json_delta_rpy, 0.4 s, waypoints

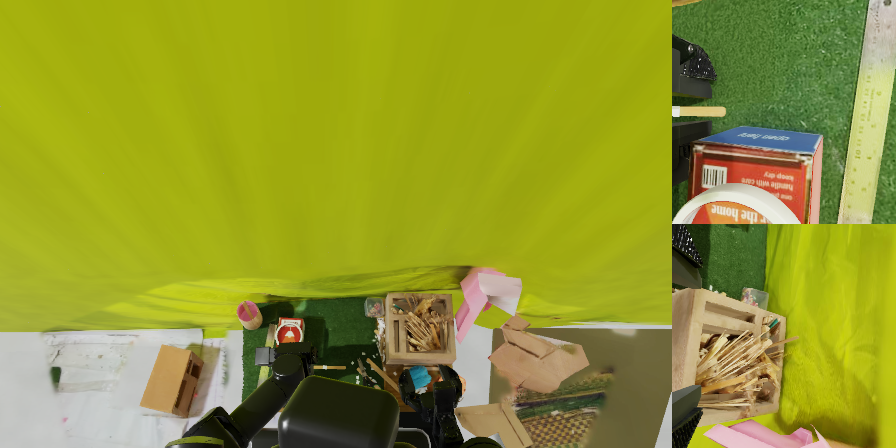R 274 -232 204, 82 10 -57, 13 -99 0, 82. L 297 74 14, -1 -15 -99, 100 -1 -1, 21. Camera 59 21 1600, 41 -1 -91, -1 -100 1

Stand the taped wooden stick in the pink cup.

{"left": {"position": {"x": 1.4, "y": -2.0, "z": -0.3}, "rotation": {"roll": -0.2, "pitch": 0.0, "yaw": -0.2}}}
